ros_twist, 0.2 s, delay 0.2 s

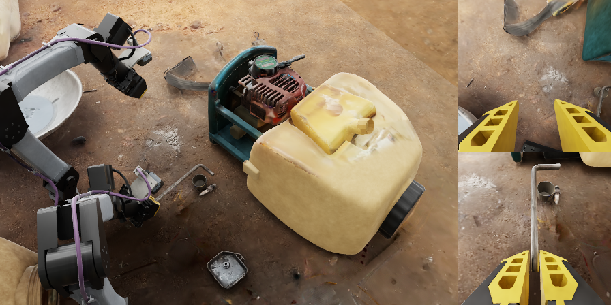R 197 73 42, 68 16 -71, 24 -97 1, 10. L 288 345 198, 38 14 -91, 34 -94 -1, 47. Camera 97 -489 986, 31 51 -80, 86 -52 0

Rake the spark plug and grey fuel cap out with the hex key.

right_twist: {linear: {x: 0.000, y: -0.001, z: -0.002}, angular: {x: 0.00, y: 0.00, z: 0.00}}
right_gripper: {position: 0.000}
left_twist: {linear: {x: 0.000, y: 0.000, z: 0.000}, angular: {x: 0.00, y: 0.00, z: 0.00}}
left_gripper: {position: 0.047}
